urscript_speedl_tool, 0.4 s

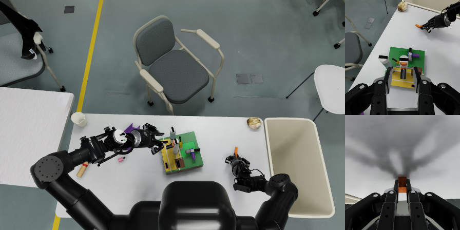R 358 1352 345, 13 75 65, -98 0 20, 15. L -44 1021 340, 63 74 25, 36 1 -93, 38. Camera 1372, 0 91 41, 100 0 0

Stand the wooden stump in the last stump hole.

speedl(in_tool([0.002, 0.001, -0.041, 0.00, 0.00, 0.00]), a=5) # right
rq_move(181) # right
speedl(in_tool([-0.140, -0.023, -0.021, 0.07, -0.10, -0.12]), a=5) # left
rq_move(129) # left
